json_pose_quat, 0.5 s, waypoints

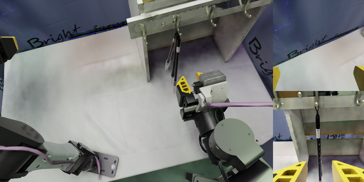R 250 -48 282, 89 43 -15, 44 -90 0, 31. L 277 498 292, 83 -4 -55, -3 -100 3, 94. Camera 55 -4 713, 31 17 -94, 22 -97 -10
{"right": {"position": [0.250, -0.048, 0.282], "rotation": [0.148, -0.739, -0.170, -0.635], "gripper": 0.031}, "left": {"position": [0.277, 0.498, 0.292], "rotation": [0.018, 0.882, -0.006, 0.471], "gripper": 0.094}}

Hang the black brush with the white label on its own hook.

{"right": {"position": [0.297, -0.020, 0.273], "rotation": [0.144, -0.733, -0.164, -0.644], "gripper": 0.030}}
